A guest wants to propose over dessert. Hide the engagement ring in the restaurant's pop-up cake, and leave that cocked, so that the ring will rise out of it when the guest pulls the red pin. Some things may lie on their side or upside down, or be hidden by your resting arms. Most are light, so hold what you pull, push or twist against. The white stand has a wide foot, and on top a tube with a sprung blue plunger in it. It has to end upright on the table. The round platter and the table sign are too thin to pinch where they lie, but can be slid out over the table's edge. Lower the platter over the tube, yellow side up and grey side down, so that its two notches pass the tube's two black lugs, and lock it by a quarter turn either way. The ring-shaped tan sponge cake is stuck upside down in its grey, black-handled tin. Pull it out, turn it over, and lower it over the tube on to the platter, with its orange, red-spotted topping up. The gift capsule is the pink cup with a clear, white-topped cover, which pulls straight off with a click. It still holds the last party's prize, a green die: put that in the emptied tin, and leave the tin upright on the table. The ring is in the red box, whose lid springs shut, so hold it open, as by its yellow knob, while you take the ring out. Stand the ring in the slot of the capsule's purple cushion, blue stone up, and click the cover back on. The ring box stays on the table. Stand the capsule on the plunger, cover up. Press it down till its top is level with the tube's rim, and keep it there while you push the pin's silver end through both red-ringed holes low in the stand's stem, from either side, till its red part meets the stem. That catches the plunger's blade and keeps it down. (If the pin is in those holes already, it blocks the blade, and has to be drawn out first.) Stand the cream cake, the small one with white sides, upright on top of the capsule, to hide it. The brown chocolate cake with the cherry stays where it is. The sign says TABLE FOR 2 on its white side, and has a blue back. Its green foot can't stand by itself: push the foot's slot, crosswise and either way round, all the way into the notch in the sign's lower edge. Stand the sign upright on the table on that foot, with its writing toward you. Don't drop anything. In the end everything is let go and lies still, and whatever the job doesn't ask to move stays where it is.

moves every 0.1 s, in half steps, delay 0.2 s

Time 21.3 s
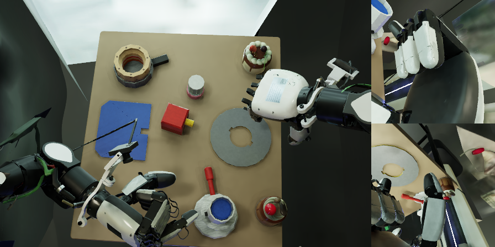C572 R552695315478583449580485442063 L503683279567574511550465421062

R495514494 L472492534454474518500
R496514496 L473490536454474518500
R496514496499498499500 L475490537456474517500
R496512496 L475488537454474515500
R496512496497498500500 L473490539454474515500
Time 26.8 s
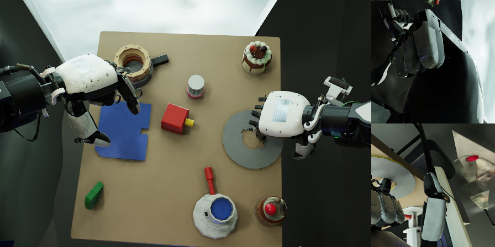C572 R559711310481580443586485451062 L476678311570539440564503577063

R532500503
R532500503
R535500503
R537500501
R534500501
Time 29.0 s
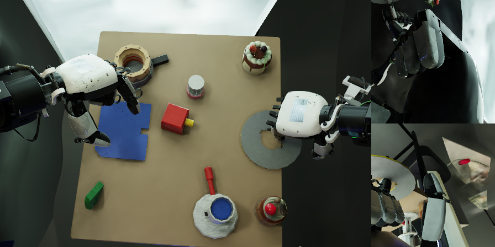C572 R568707310487581443584479449062 L476678311570539440564503577063

R482446501489522518500
R489464500484534521500
R493476498479542522500
R497486500477546522500
R503490500475548520500
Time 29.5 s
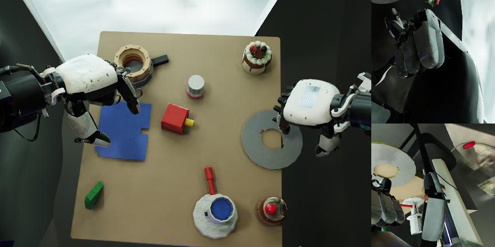C572 R567699310462571441570480431062 L476678311570539440564503577063

R506494500474548522500
R506496500474548522500
R507498499472548520500
R506498497472548520500
R503498497474546522500
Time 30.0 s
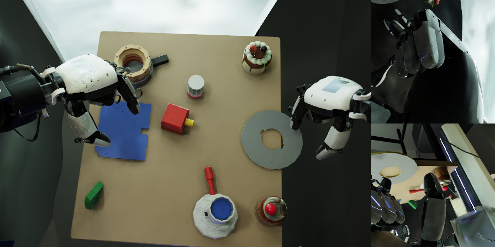C572 R572700310430552451538469413062 L476678311570539440564503577063

R501498499472546523500
R501498499472546523500
R500500500474546525500
R496500498474546525500
R496500498472544526500
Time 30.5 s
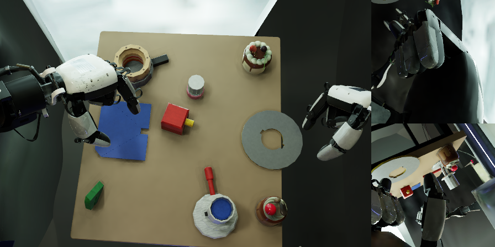C572 R575701310409532473510454412062 L476678311570539440564503577063

R494500500474544527500
R496500501474546527500
R494504500471544527500
R496506498471542527500
R494510497472542529500
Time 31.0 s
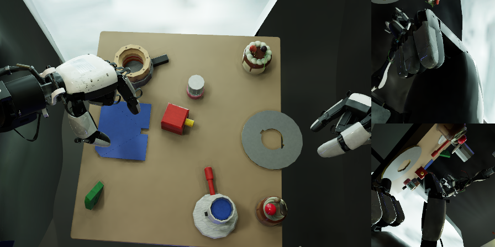C572 R578702311401513508485434426062 L476678311570539440564503577063

R495512494472544529500
R492516488471542530500
R492518486469542531500
R489520483468540533500
R489522483468540533500
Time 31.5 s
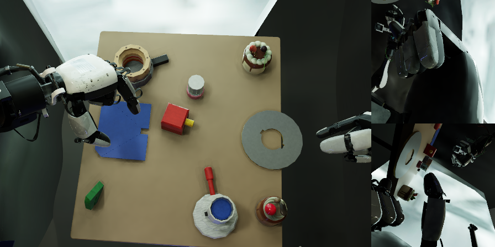C572 R581706310410501544476415453062 L476678311570539440564503577063

R486522483468540533500
R486522483469540534500
R484522485472540534500
R482522487472542534500
R478518494476536530500
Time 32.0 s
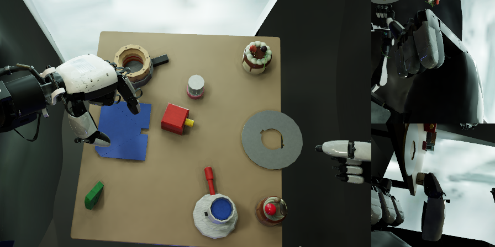C572 R583712306431499573484403484062 L476678311570539440564503577063

R469514496479530528500
R450504508489518521500
R433496516497508514500
R446490518501504513500
R464484514504504513500
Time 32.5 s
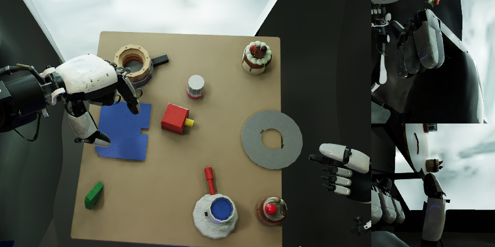C572 R579718305447504585493400501062 L476678311570539440564503577063

R478486509501504510500
R483488508500504508500
R483488508501504510500
R484488509501504510500
R486492505501502507500
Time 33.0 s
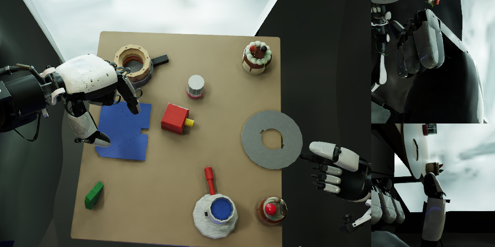C572 R576717306448502585496400500062 L476678311570539440564503577063

R491494503
R496498501
hold
hold
hold
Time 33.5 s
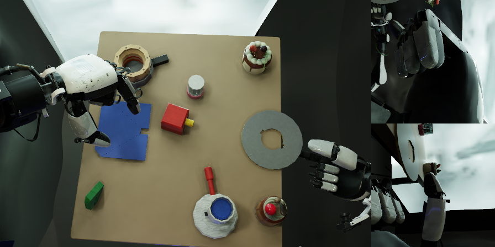C572 R575716307448500586499400500062 L476678311570539440564503577063

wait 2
R486500505500500500471
R470500512500500500471
R461498514500500500480
R460498516501498501492
R473498509
R488498505
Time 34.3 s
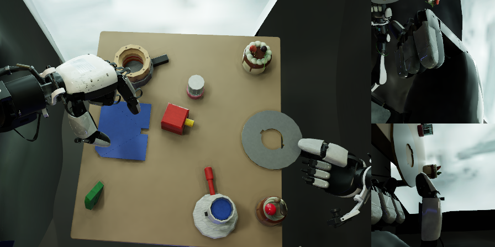C572 R569716309449501586499400500035 L476678311570539440564503577063

hold
hold
hold
R501500499499500499467
R501500499499500499467
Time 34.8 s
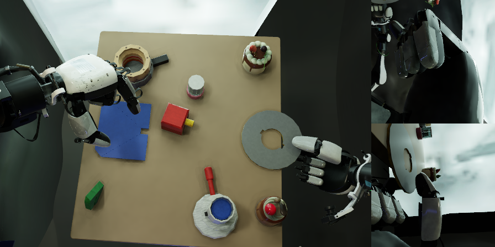C572 R567715310448500586500400500028 L476678311570539440564503577063

R500500500500500500480
hold
hold
hold
hold
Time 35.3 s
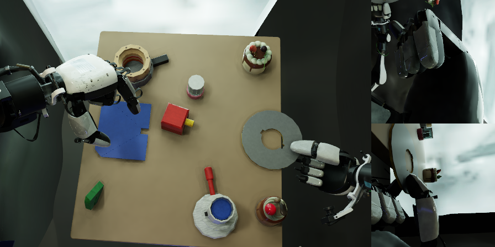C572 R567716310448500585499400500004 L476678311570539440564503577063

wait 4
R500478500 L500500500500500500467
R500456500 L500500500500500500467
R500442503 L504496499506502500477
R501438504 L508490500511506498491
R488438508508498506500 L521478497527514491500
R477438511512494510500 L531466495540520487500
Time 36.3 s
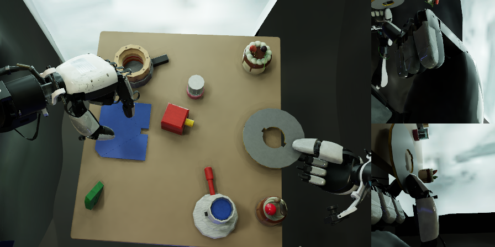C572 R567707310448500585499400500004 L477677312569543441566497575035

R467440514514494515500 L536462489543522485500
R463440516514494517500 L537464487544522483500
R463440516515494519500 L539466486546520485500
R461440514515492519500 L539468483546520485500
R460442513515494519500 L540468479547520483500
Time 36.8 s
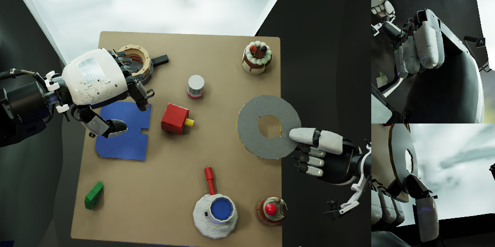C572 R559695312444486582510401490004 L484669312565557450574464556035

R459440511516494520500 L540468479547518483500
R457440510516494520500 L540470479546518482500
R457442510516492520500 L542472477547518480500
R459442511518494519500 L543474476549518482500
R457442513518494519500 L543474473547518480500
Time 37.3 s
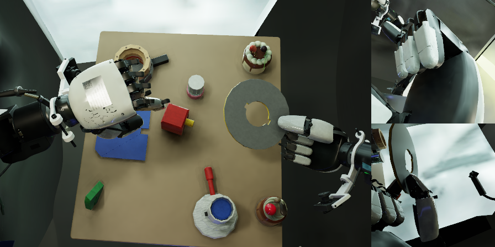C572 R549681315443465574527407477004 L493660310569567472572434519035

R456444508516494520500 L543472473547516480500
R454444507516494520500 L543474473547516480500
R456446506516494520500 L542474475546516482500
R457446507516494520500 L542476477546514482500
R463454507514494517500 L535480484539510483500
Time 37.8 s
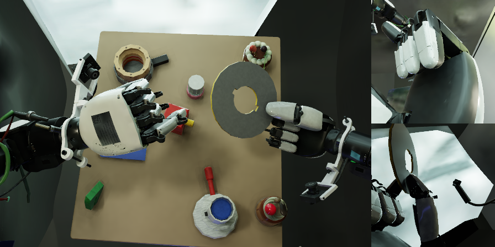C572 R541669317446449567540415466004 L501654305576564491563424483035

R469462505511494515500 L529486484530510486500
R480478502505496509500 L517494489516506493500
R490490501 L509500495
R497496500
hold
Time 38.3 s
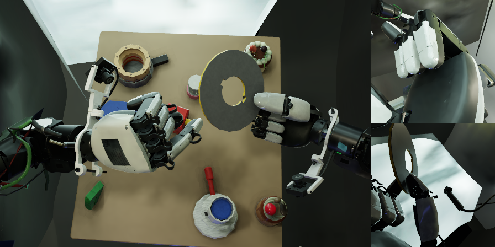C572 R535662318449439561548421462004 L506650303581558501554425463035

hold
L512504510499502499500
L525508521
L534510525500502497500
L537510525
L536510524499502496500
L536512524
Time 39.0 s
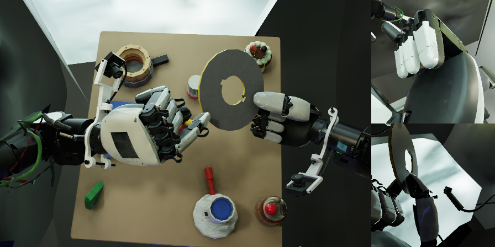C572 R535662318449439561549421462004 L511652308582557500553424462035

L525508515
L514502506
L506498500
hold
hold
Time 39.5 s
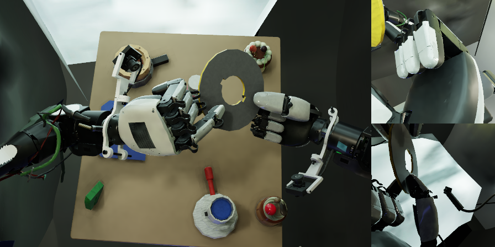C572 R535662318449439561549421462004 L515654310583556499552424462035

hold
hold
L500500500501500499467
L500500500501500499467
L500502500500500500480
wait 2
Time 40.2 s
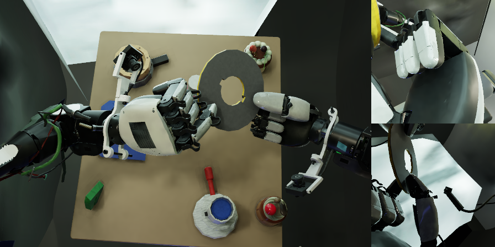C572 R535662318449439560549421462004 L515653310583556499551423462003

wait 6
R500500500500500500540
R500500500500500500540
R500502500500500500540
R500504500501500499540
R500502500500500500533
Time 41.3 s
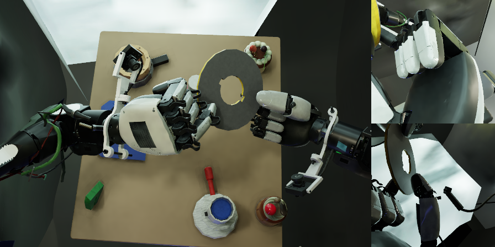C572 R535662318449439561549422462028 L515654310583556500552424462003

R500502500499500499523
R499502499499500499515
R500502500501500499510
R500500500500500500507
R500500500500500500505
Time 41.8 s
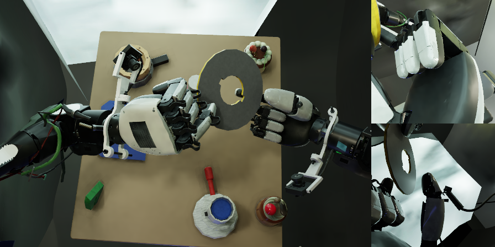C572 R535662318449439560549422462056 L515654310583556500552424462003

R500500500500500500505
R500500500500500500505
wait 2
R518512499
R538524500
R550534500
R552538503
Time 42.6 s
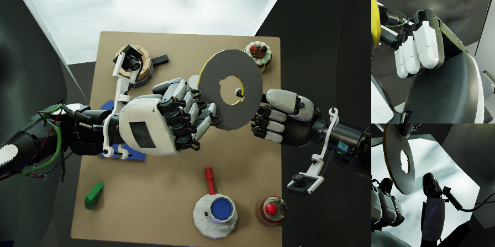C572 R539664318450438560550422462058 L515654310583556500552423462003

R535528500500500497500 L500498500483498505500
R521520497503498494500 L499498499466494510500
R512510492509494492500 L497494497454492513500
R509506489516492488500 L493492498450490514500
R506502489520490484500 L493492498449488515500
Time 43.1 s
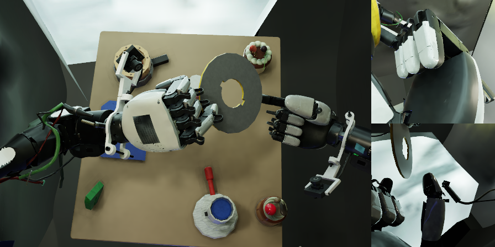C572 R546668317447438558548422460058 L516655310580559489557420480003

R503498486522488482500 L493492496449486515500
R503494486525486482500 L493492493449486515500
R506490489526488484500 L493492490449486515500
R503490489528488483500 L493494490447486514500
R502490487526486481500 L493496490449486512500
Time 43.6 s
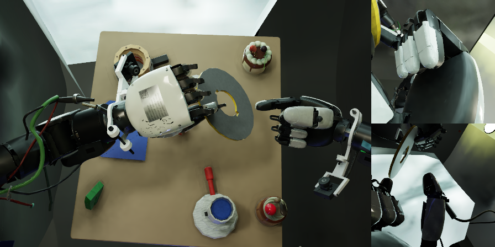C572 R546669313432438538541424450058 L515654308574559468566429523003

R502488487528486483500 L493498490450484514500
R502486487529486484500 L495498488449484515500
R503488489526486484500 L496498484449484512500
R502488487526486484500 L496500484449482512500
R502488487527486485500 L496502481449482512500
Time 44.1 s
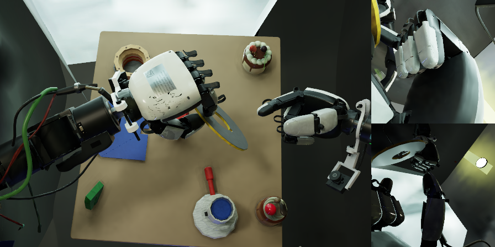C572 R546668309419444514537431438058 L514655305574548452567455559003

R502488487527486485500 L496502481449482512500
R502492485526484487500 L499500479449480512500
R503492483527484485500 L499500479450480514500
R503492483527484485500 L502502476450480514500
R503492483527484485500 L504502475449480512500
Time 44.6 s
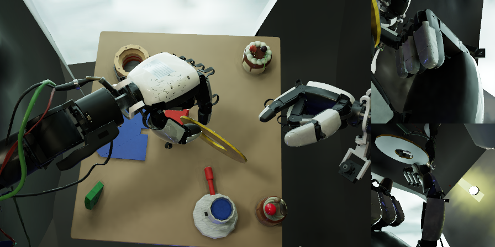C572 R546667305411455490537441429058 L512656301579532447557495582003

R503492483527484488500 L504504475451480515500
R503494483527482488500 L504506475451478515500
R505494482529482487500 L505506476451476515500
R504494480529482487500 L505508476451476518500
R502494482529482490500 L505512476451478518500
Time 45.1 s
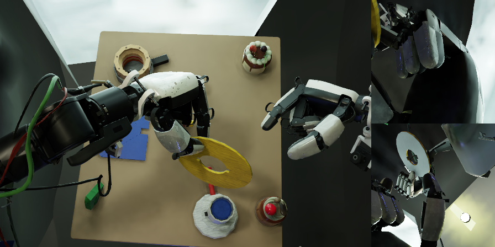C572 R547667301410473467542454422058 L513657294586517452539538584003

R502496482529482490500 L507514475451478518500
R502496482527482488500 L507520475453476520500
R502496482527482488500 L507522475453476520500
R501496483527482491500 L507526475453476520500
R501498483527482491500 L507530475451476518500
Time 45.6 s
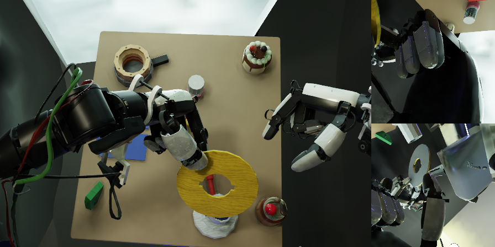C572 R548668296414493449550468420058 L514660288593512466514574565003

R502500482529480490500 L505534473451476518500
R502500482529480490500 L505536473451476518500
R505500482530478488500 L502538476456478517500
R505502482532478487500 L502538479458480514500
R502498485524484491500 L500536489474488510500
